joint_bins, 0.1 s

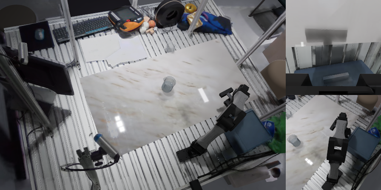R joints -60 111 86 -56 15 -67, 121 -369 89, -14 -26 -96, 12 -96 24, 28. Camera -87 587 1399, 36 -27 -89, -35 -93 14

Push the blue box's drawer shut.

130 129 130 127 128 130 94
